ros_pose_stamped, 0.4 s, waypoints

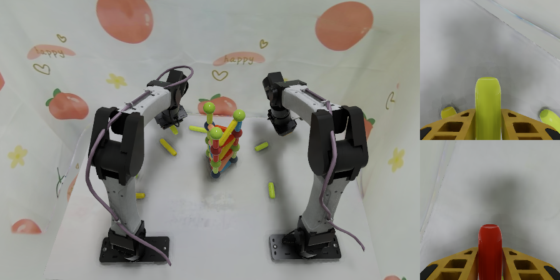R 389 -239 68, 17 -30 -94, -94 -33 -7, 17. L 424 170 67, 28 17 -94, 50 -87 0, 17. Camera -124 20 829, 52 0 -85, -1 -100 -1
right_pose: {position: {x: 0.3894, y: -0.2389, z: 0.0679}, orientation: {x: 0.799, y: -0.576, z: 0.158, w: 0.073}}
right_gripper: {position: 0.0169}
left_pose: {position: {x: 0.4237, y: 0.1698, z: 0.0671}, orientation: {x: -0.952, y: -0.255, z: -0.161, w: 0.046}}
left_gripper: {position: 0.0169}

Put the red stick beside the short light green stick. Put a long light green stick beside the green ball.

right_pose: {position: {x: 0.2584, y: -0.2535, z: 0.0683}, orientation: {x: 0.734, y: -0.658, z: 0.147, w: 0.087}}
right_gripper: {position: 0.0118}
left_pose: {position: {x: 0.2952, y: 0.2046, z: 0.0622}, orientation: {x: -0.985, y: -0.089, z: -0.148, w: 0.019}}
left_gripper: {position: 0.0117}
